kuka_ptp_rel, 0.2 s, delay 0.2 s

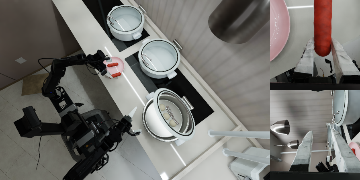R joints 7 92 -63 -28 8 93, 445 -245 293, 96 28 -5, -6 4 -100, 35. L joints -18 132 -123 45 -31 -20, 470 92 110, 32 -62 -71, -23 -78 58, 27. Camera 371 -336 1009, 19 24 -95, 79 -61 0

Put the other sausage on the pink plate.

R: PTP_REL {A1 -2.44, A2 0.97, A3 -5.73, A4 4.39, A5 -1.21, A6 -0.27}
R: GRIP(34.0)
L: PTP_REL {A1 0.54, A2 0.53, A3 -0.80, A4 1.73, A5 4.30, A6 5.26}
L: GRIP(14.9)
